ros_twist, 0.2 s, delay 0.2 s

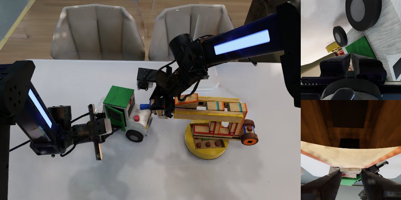R 421 -28 188, 14 54 -83, -98 19 -4, 31. L 410 85 91, 29 -89 -34, 88 11 46, 0. Camera 5 27 702, 64 -7 -76, -11 -99 0

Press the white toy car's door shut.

right_twist: {linear: {x: 0.005, y: 0.029, z: -0.019}, angular: {x: -0.39, y: 0.11, z: 0.02}}
right_gripper: {position: 0.000}
left_twist: {linear: {x: 0.010, y: -0.001, z: 0.001}, angular: {x: 0.01, y: -0.02, z: 0.00}}
left_gripper: {position: 0.000}
